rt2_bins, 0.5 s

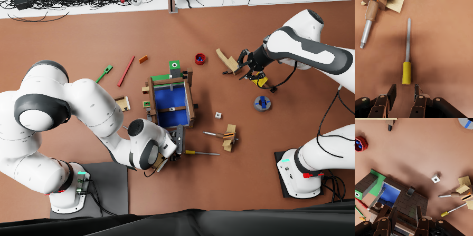R 351 -258 272, -4 50 -87, -83 -49 -25, 35. L 91 2 51, -6 -47 -88, -99 13 0, 33. Camera -165 28 1171, 35 -1 -94, -6 -100 -1

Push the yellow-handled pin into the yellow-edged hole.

0 128 128 129 128 128 128 156 129 120 118 128 128 128 157
